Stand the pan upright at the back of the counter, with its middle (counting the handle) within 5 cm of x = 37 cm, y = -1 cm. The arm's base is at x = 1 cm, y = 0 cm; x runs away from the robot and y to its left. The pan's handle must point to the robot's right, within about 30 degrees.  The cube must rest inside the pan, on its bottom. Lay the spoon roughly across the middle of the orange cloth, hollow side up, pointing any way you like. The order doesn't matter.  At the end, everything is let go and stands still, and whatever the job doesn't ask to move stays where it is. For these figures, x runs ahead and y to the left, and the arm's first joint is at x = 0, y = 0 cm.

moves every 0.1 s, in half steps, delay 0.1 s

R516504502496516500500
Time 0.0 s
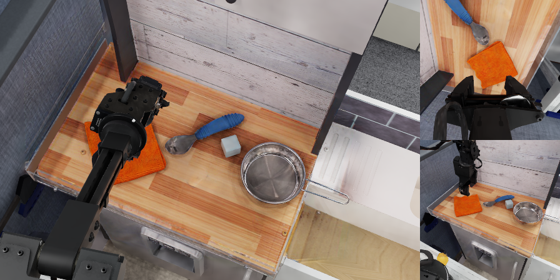C567 R475688333483597519479515403050

R536506505494530497500
R548508507494534497500
R556510507492534495500
R559510510492536495500
R557512510492536495500
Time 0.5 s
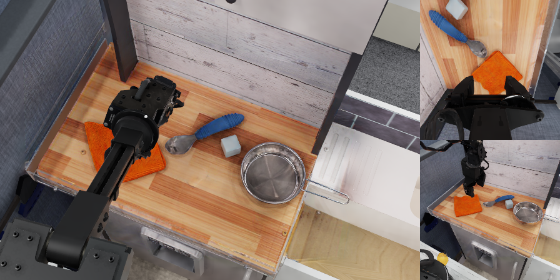C567 R483690334488598516452508413050

R558512508492536495500
R556512507492536495500
R556512507492536495500
R556512507492534495500
R556514507492534497500
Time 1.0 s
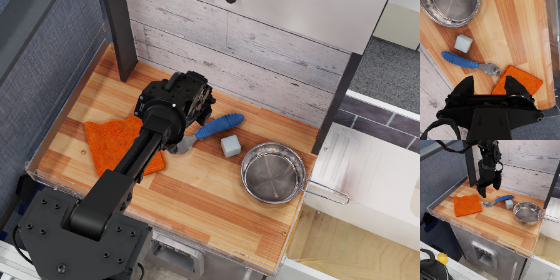C567 R493694336495599512429505430050

R554514505492534497500
R536508501496520498500
R532506501496516498500
R534506503494520495500
R534506503494520495500
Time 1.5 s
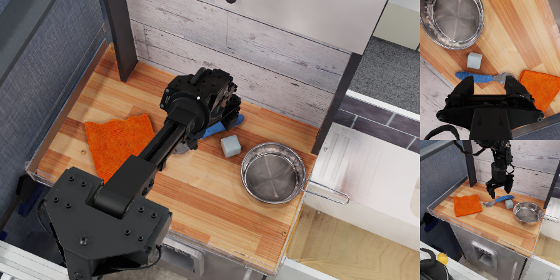C567 R502697337498600508414502449050

R526504502496514498500
R524504502498512498500
R522504500498512498500
R522506500496512498500
R522506500496514498500
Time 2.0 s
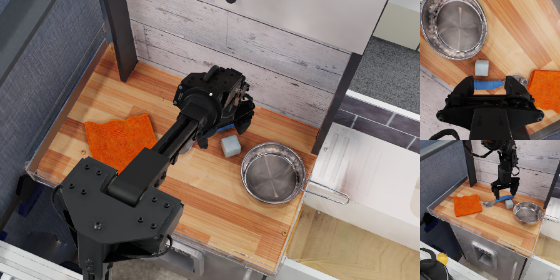C567 R506699337499600505408501460050

R522506502496514496500
R518502502498508498500
R512498501
R510496499
R508496501
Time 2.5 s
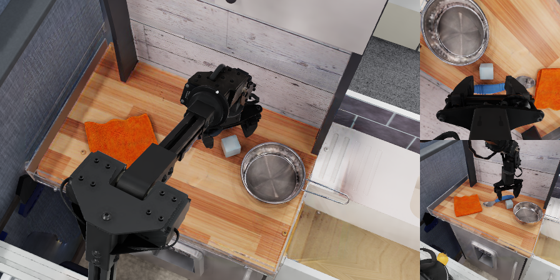C567 R508701338500600503405501468050

R508496501
R508496501
R506498501
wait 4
R500510498498490498500
R502522496498480498500
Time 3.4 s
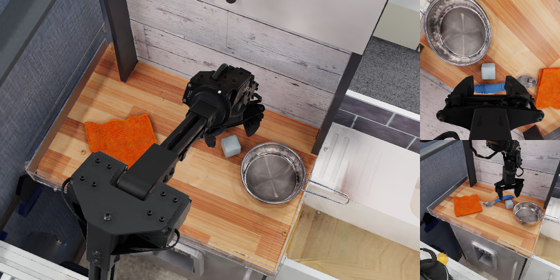C567 R509701338500600503406501467050

R502532496500480500500
R500538496500484500500
R501538494500492500500
R497540494
R496532496
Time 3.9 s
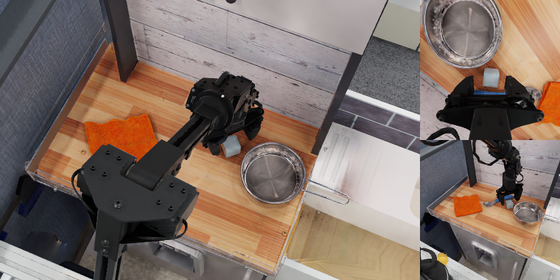C567 R510707338501600503410502456050

R496524496
R496514496500500502460
R498506496500500502460
R498504496500500500464
R496506496500500500477
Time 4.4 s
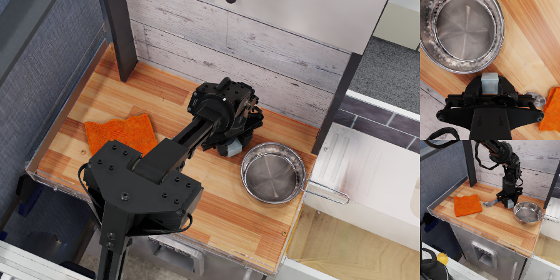C567 R510710337501600502410502456024

R496504498500500500478
R496504498500500500478
R498488498
R498470500
R496454498
R500442500
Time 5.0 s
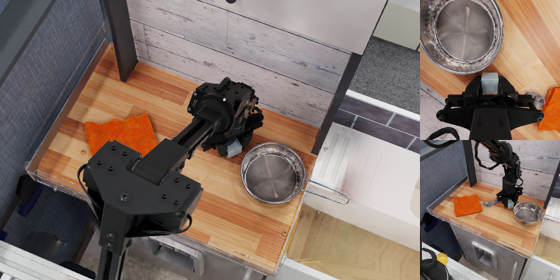C567 R510709337501600501410501456024

R502458504
R500482504
R502490504
R502488504
R502488504
R501490506
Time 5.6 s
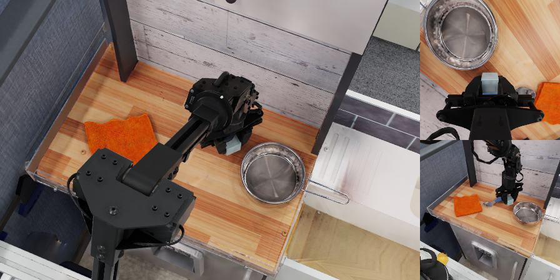C567 R509704336500600501410500456024

R502492504
R502494504
hold
hold
hold
